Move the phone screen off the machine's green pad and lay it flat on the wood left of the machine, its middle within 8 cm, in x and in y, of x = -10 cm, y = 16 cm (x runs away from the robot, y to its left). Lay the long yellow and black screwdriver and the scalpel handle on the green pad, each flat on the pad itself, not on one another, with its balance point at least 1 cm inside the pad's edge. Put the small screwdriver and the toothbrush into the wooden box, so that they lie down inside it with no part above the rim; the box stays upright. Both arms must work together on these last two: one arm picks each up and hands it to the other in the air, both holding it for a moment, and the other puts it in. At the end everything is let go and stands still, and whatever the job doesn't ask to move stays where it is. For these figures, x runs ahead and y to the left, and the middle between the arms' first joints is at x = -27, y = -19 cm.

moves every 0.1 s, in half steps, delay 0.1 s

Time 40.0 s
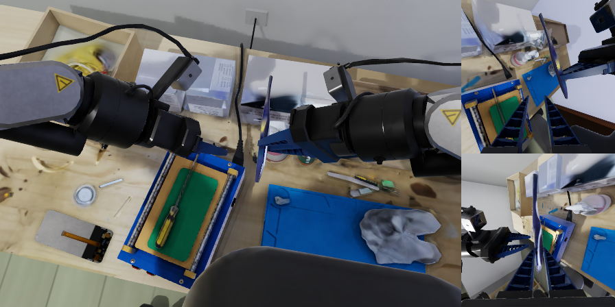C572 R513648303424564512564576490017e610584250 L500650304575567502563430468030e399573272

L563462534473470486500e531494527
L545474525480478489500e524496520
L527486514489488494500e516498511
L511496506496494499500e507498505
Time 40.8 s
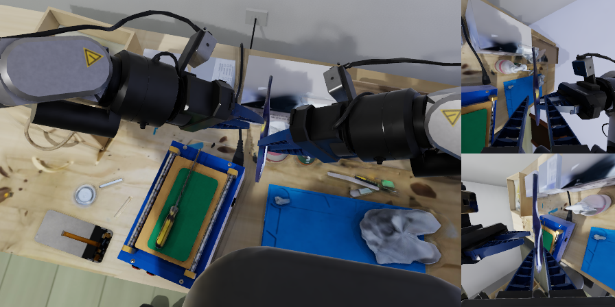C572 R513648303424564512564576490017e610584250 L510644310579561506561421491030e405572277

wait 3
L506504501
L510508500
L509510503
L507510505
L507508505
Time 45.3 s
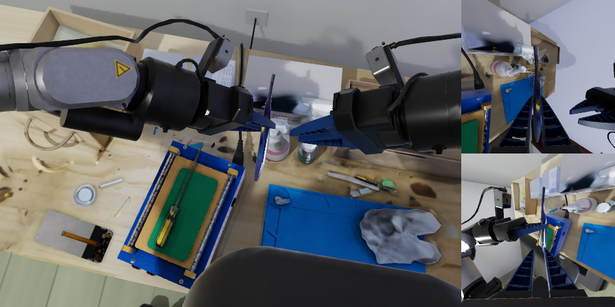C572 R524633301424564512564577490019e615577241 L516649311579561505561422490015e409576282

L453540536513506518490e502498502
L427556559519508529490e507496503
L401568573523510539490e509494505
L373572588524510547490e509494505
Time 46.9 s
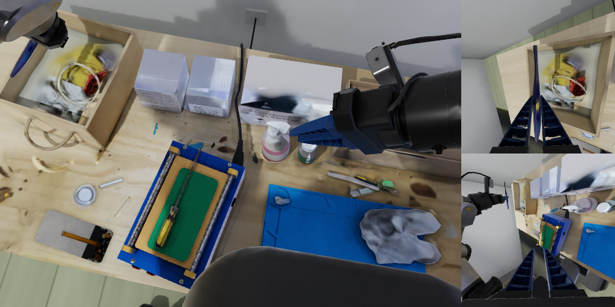C572 R524633301424564512564577490019e615577241 L404661363465587534585545472015e415572284

L498498500
L498498500
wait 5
L496510501
L492522501
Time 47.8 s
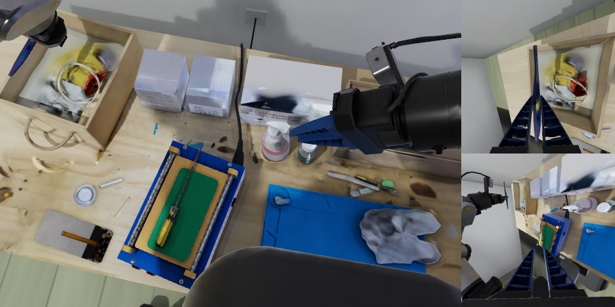C572 R524633301424564512564577490019e615577241 L404662363464587534585545473015e415573284

L488530502
L488530500e486534500
L490530500500500498490e484536499
L489532498
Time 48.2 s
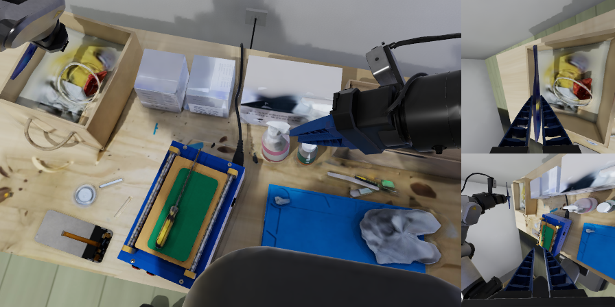C572 R524633301424564512564577490019e615577241 L402668363465587534585545473015e414578285

L488530500
L492526501500498498490
L492528501e492534499
L490528502e489538498
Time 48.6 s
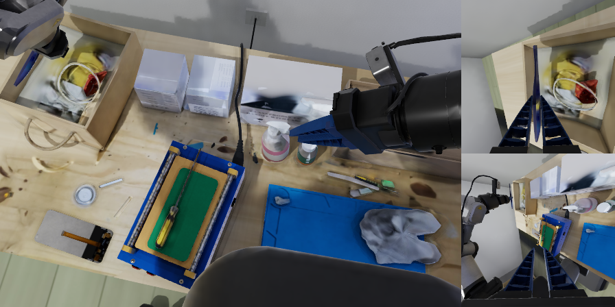C572 R524633301424564512564577490019e615577241 L400673364465587534585545473015e414582285

L491532497
L490530500498498498490
L492530501
L492530501
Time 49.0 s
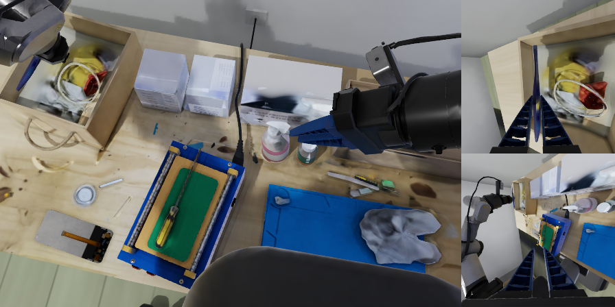C572 R524633301424564512564577490019e615577241 L398679364465588533586544474015e413588285

L490530500500500498490e496528499
L490528500e495528497
L489530498
L492530499500500498490
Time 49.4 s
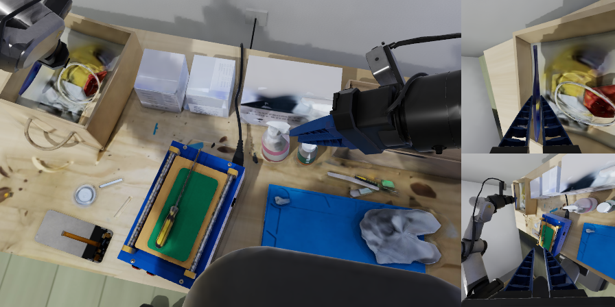C572 R524633301424564512564577490019e615577241 L396684364466588532586543474015e414593286

L492528501
L492528501500498498490
L492530501
L490530500500498498490
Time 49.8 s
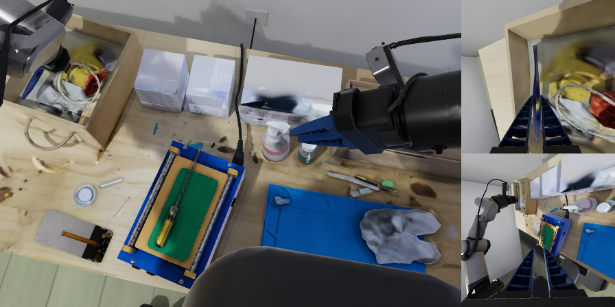C572 R524633301424564512564577490019e615577241 L395690364467589532587542474015e416597286

L490530500
L492528499
L494522499
L494518501
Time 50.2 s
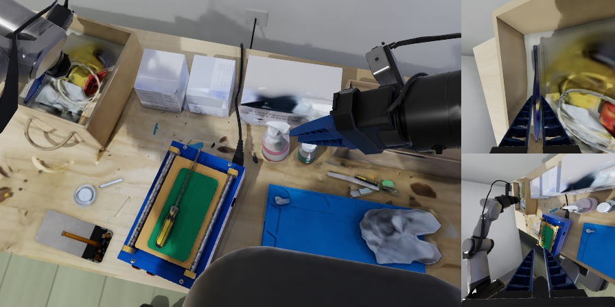C572 R524633301424564512564577490019e615577241 L393695364467589532587542474015e418602287

L496510501500500498514
L500504500500500498512
L498500500500498498509
hold
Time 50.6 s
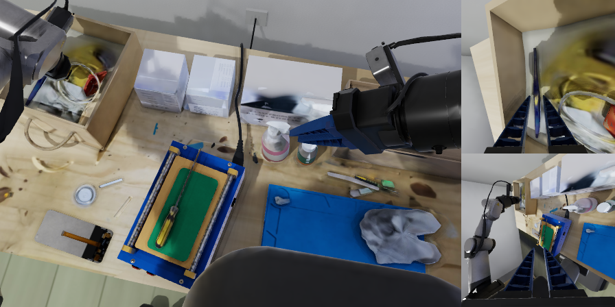C572 R524633301424564512564577490019e615577241 L393696365468589531588541474025e419603287

hold
hold
L506484497
L510466496
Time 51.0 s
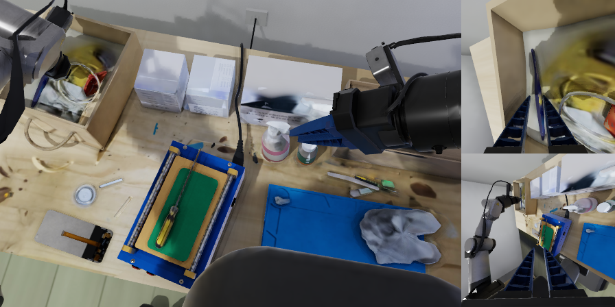C572 R524633301424564512564577490019e615577241 L394695364468590531588540474025e417599286

L518426497
L525398494
L530386497
L530386497
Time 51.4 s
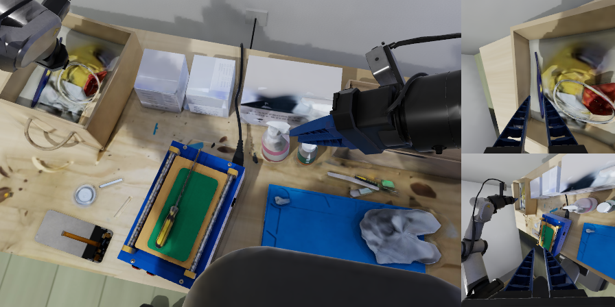C572 R524633301424564512564577490019e615577241 L399675362468590530588540474025e412589285

L518432499
L507476505
hold
hold
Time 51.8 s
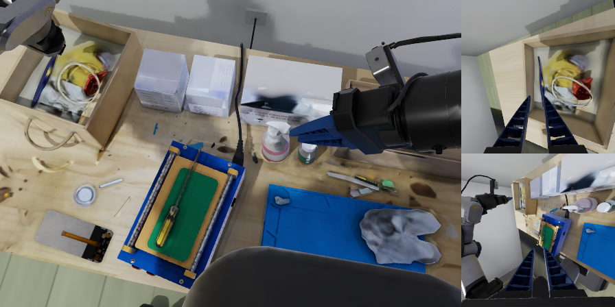C572 R524633301424564512564577491019e614577242 L400669362468589531588541474025e410583283

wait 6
R502510502502498498500e498500502
R507538505506492489500e494502511
R516576510514484477500e488506522
R522608509521476470500e481510534
R533634505526466461500e474512541
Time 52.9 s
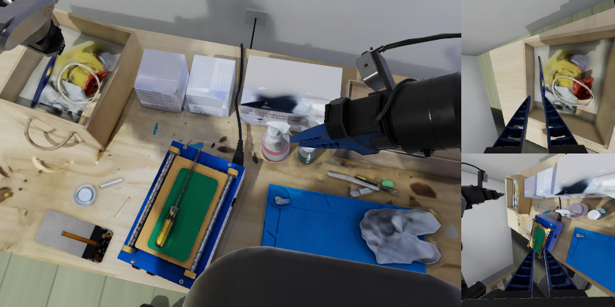C572 R528651303435576510576564511019e611579247 L400669362468589531588541474025e410583283

R547648500527454455500e467512546
R560652498528444451500e462510551
R575648500530436448500e458508550
R585634500530430446500e457506546
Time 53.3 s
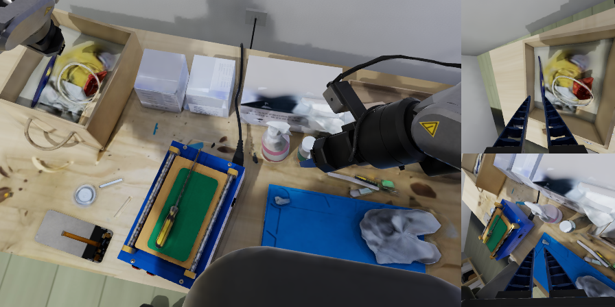C572 R539678303459591507580532551019e605581255 L400669362468589531588541474025e410583283

R592614503526428447500e456504542
R592592505522428452500e458502538
R589570511517432457500e461500531
R577550513512442463500e466498526
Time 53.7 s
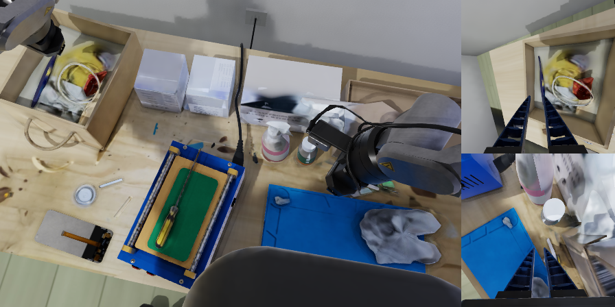C572 R559699304491599511541494591019e597583263 L400669362468589531588541474025e410583283

R559532514509456472500e471496521
R535520504503474483500e474490516
R514508500501490494500e474482516
R504502501e476478514
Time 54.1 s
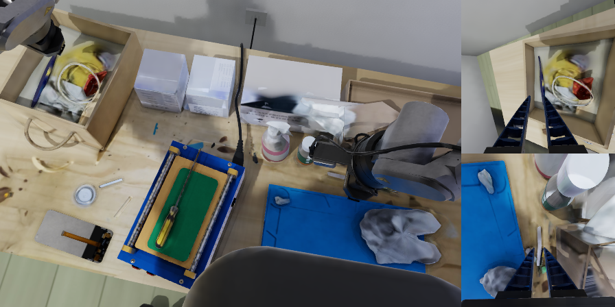C572 R565703306499599513524488596019e596584264 L400669362468589531588541474025e410583283

Re476476514
Re476476514
Re476476514
R504504499
R504508499498502500500
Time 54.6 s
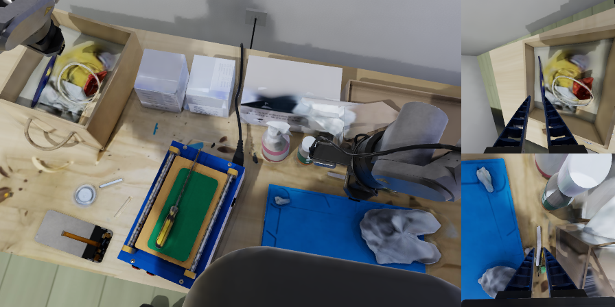C572 R565703305499599513524488596019e596585264 L400669362468589531588541474025e410583283

R506512501
R504512501e516532489
R500510500e520536485
R502510500
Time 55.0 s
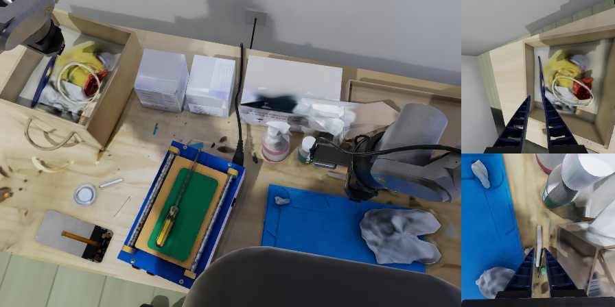C572 R566705305499599512525489596019e597589263 L400669362468589531588541474025e410583283

R502510502498502500500
R505510503
R500508502e512532488
R500510502e517536483
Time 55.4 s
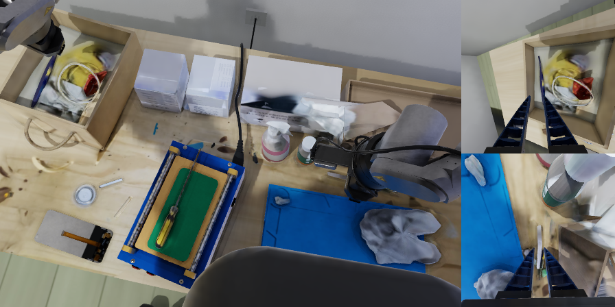C572 R567707305500599511524489596019e598593262 L400669362468589531588541474025e410583283

R500512502
R502512502
R501510504
R498508502e507522491
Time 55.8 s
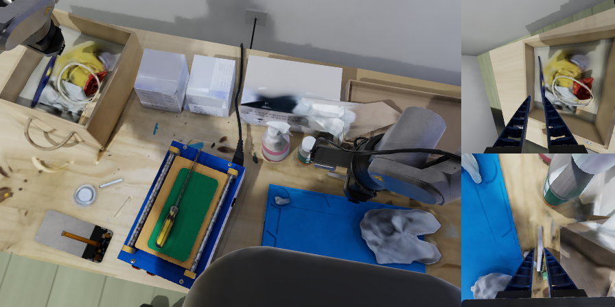C572 R567709305500599511525490596019e600597260 L400669362468589531588541474025e410583283

R498506502e506524489
R498508500
R503506504
R501506504
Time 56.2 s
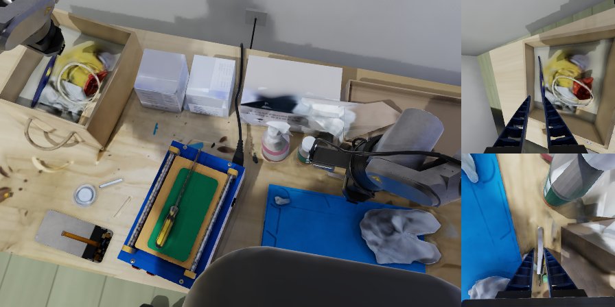C572 R567711306500599511525489596019e600600259 L400669362468589531588541474025e410583283

R498506502
R498508502
R498510502
R500500500
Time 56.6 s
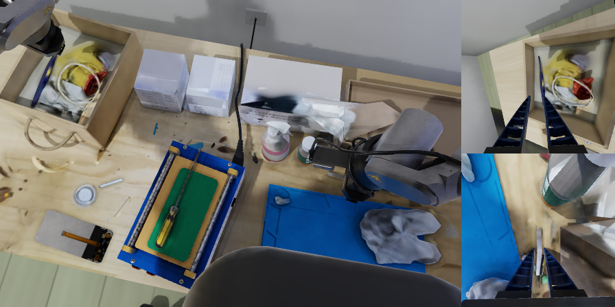C572 R567711306500599511525489596019e600600260 L400669362468589531588541474025e410583283

R500500500
hold
hold
hold
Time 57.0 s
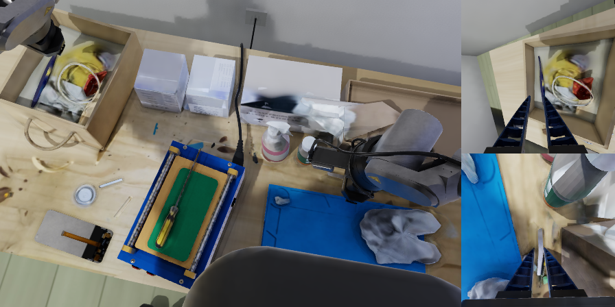C572 R566711306499599511525489596019e600600259 L400669362468589531588541474025e410583283

R502502502
R502502500500500500482
R502500500500500500482
R500502500500500500493
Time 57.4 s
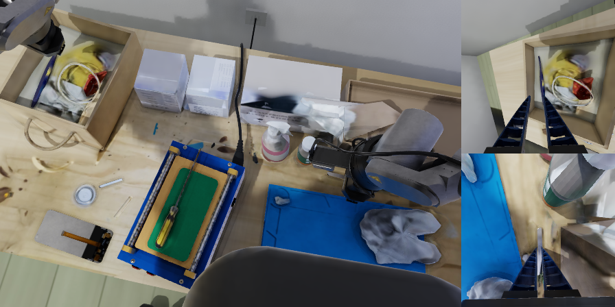C572 R567711306499599511525489596000e600600259 L400669362468589531588541474025e410583283

hold
hold
hold
R500492498
R500484498
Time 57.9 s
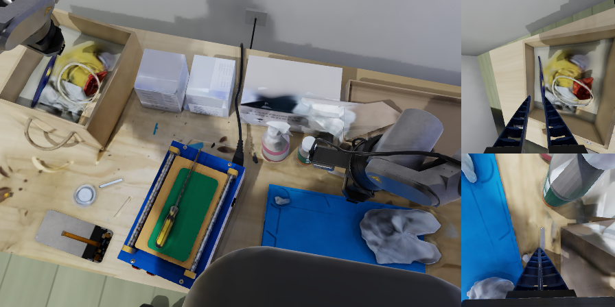C572 R567710305500599511525489596000e601598259 L400669362468589531588541474025e410583283

R501458496
R499438496
R496456503
R497484505
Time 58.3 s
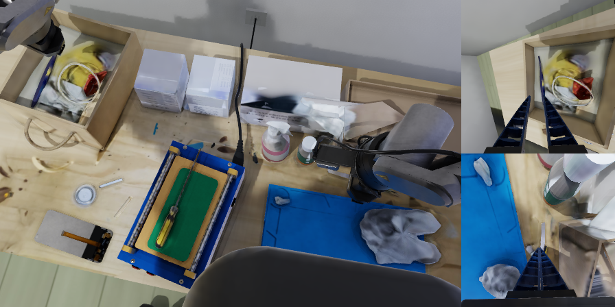C572 R567702305500599511525489596000e603595258 L400669362468589531588541474025e410583283

hold
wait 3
R498502502500502500518
R497506505500502500518
R497510507500500498513
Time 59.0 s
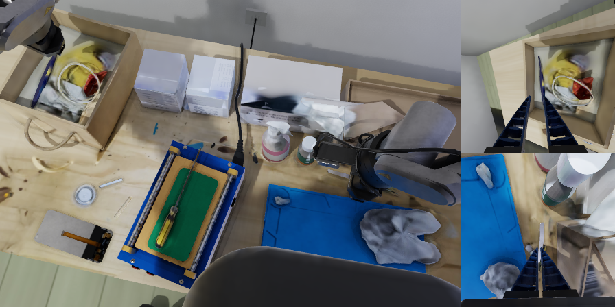C572 R567702305500599511526489596016e602595258 L400669362468589531588541474025e410583283

R497512507
R499512504500502498500
R501512504
R499510504
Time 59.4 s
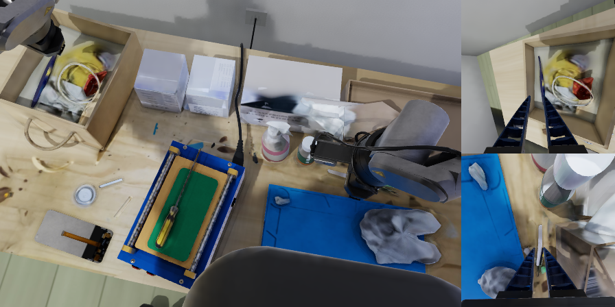C572 R566704306501599511527489596017e601596259 L400669362468589531588541474025e410583283

R499510504
R498512502
R498512502500502498500
R499512504
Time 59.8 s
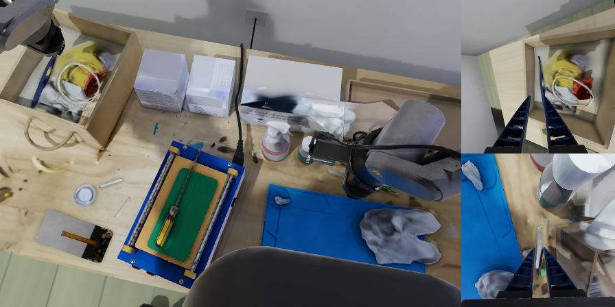C572 R566706307502599511528489595017e600597260 L400669362468589531588541474025e410583283

R499512504
R500510502
R500510500
R500512502e500516498
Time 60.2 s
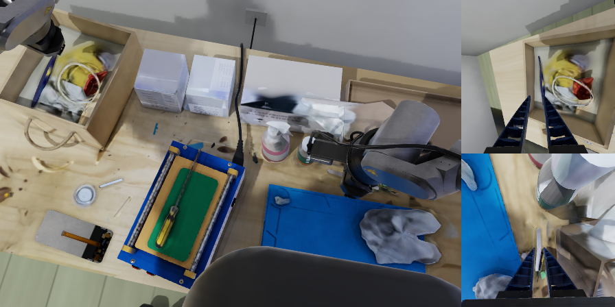C572 R566708307502599511528489595017e599599261 L400669362468589531588541474025e410583283

R502514502e498518498
R498510500
R498506502
R498504502
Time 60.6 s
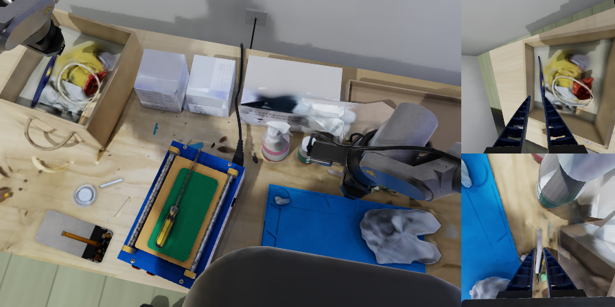C572 R566710307502599511528489595017e599601260 L400669362468589531588541474025e410583283

R498504502
R498506502
R498506502
R500506500
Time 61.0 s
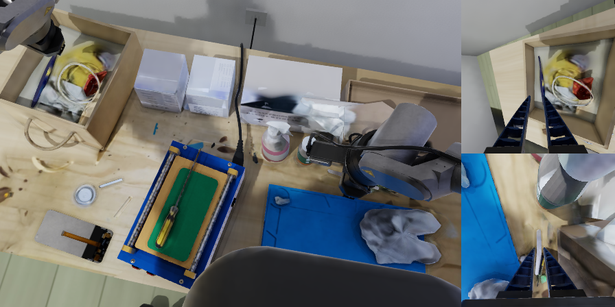C572 R566711308502599511528489595017e598601261 L400669362468589531588541474025e410583283

R500504500
R500506500
R500506502
R500506500
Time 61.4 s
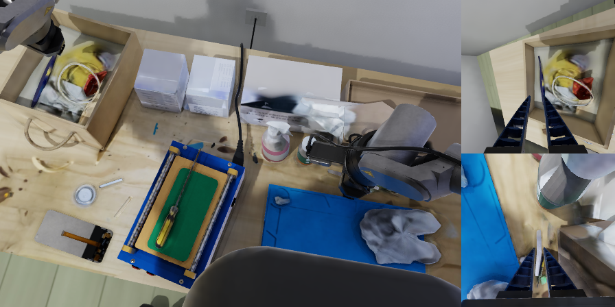C572 R566711308502599511528489595018e598601261 L400669362468589531588541474025e410583283

R500500500
hold
R500498500
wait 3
R502500500500500500495
R500504500500500500495
R500508500500500500494
R500508500
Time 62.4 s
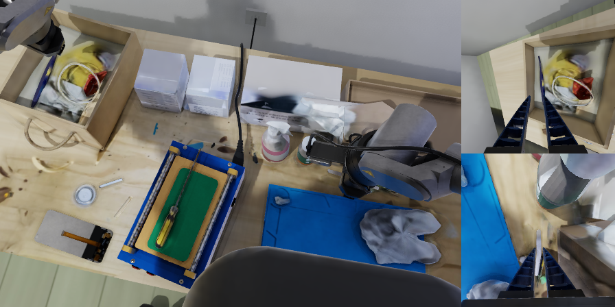C572 R566711308502599511528489595013e598601261 L400669362468589531588541474025e410583283

R500504500500500500495
hold
R500504498
R500504498
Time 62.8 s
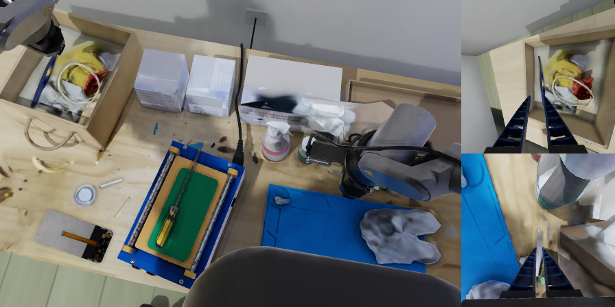C572 R566711308502599511528489595011e598601260 L400669362468589531588541474025e410583283

R500504498
R500504498
hold
hold
hold
R500500500
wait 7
R500492498
R500484498
R499460496
R497440496
R496456503
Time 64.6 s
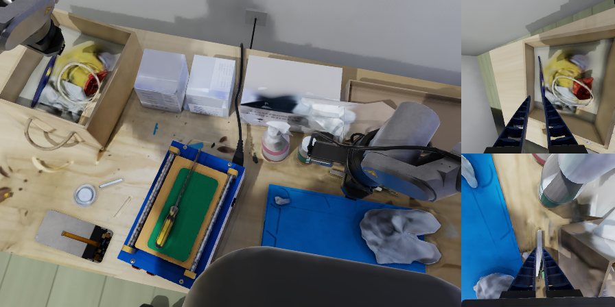C572 R566705306502599510528490595011e600599260 L400669362468589531588541474025e410583283

R497482505
R500496502
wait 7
R492464487500484500500
R484428476500468500500
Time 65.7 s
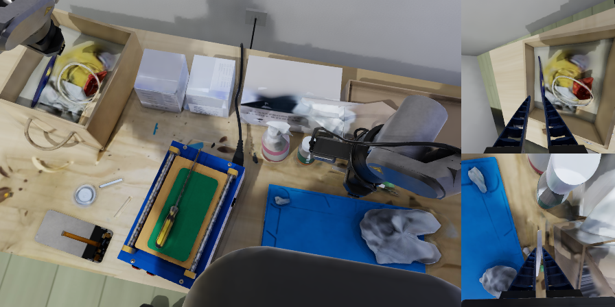C572 R565698305501599510520490597011e603592258 L400669362468589531588541474025e410583283

R476416476502464502500
R472420476502464502500
R463432474500462500500
R456438477500462500500
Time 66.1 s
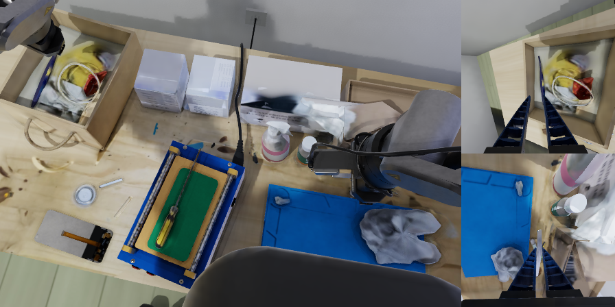C572 R560684300499599511497489599011e605585256 L400669362468589531588541474025e410583283

R447448476500462502500
R443456477502462502500
R437468476502464500500
R431476477500466500500
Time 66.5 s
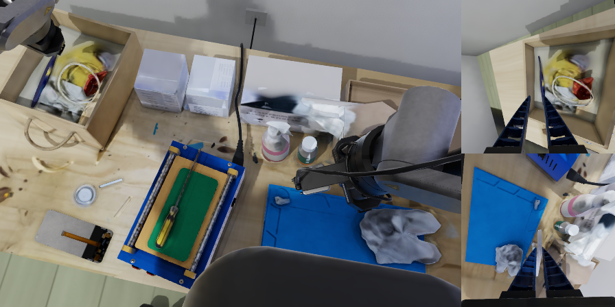C572 R548675294495599510468489594011e603580257 L400669362468589531588541474025e410583283

R449486484500476502500
R449494486500478502500
R436498482500472500500
R438498482500474500500
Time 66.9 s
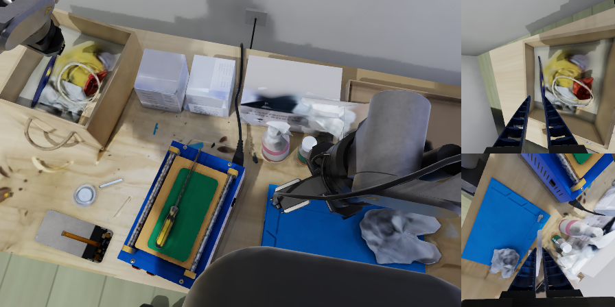C572 R538673292493599509454489588011e598580261 L400669362468589531588541474025e410583283

R440498484500474500500
R434500483500472500500
R437500484500474502500
R438500484500474500500e454494526
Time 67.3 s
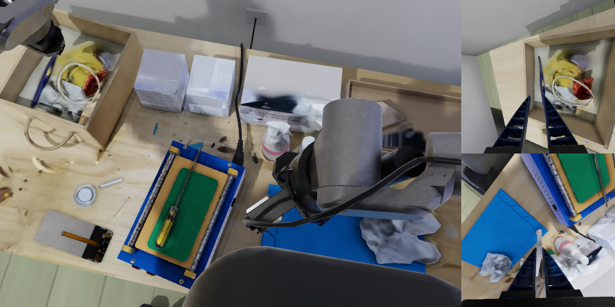C572 R524673288491599507437489577011e589581268 L400669362468589531588541474025e410583283

R432500483500472500500e446494527
R438500484502474500500
R440500484500476500500
R433500485500472500500
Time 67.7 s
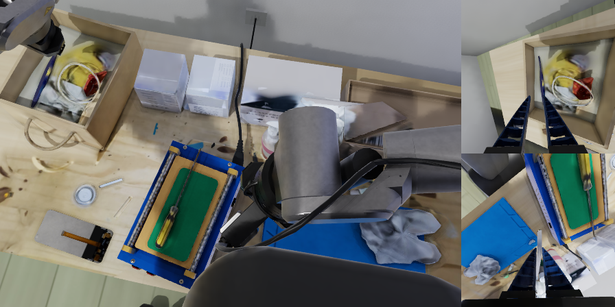C572 R513673285490599506425489565011e580581272 L400669362468589531588541474025e410583283

R439500486500476502500
R438500484500476502500
R432500481500474500500
R436500482500476500500
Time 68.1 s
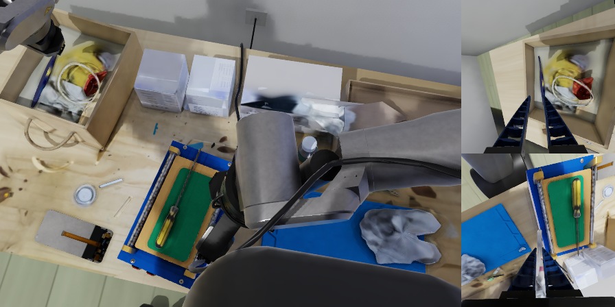C572 R500673282489599504414488550011e570582276 L400669362468589531588541474025e410583283

R438502484500474500500
R437502484500474500500
R440502484500476500500
R458516489500484500500
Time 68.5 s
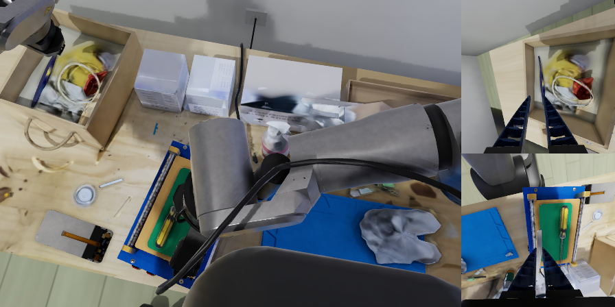C572 R488673279488599502406488533011e559584277 L400669362468589531588541474025e410583283

R471526495500492500500
R479530495
R483524497500496500500
R487520496
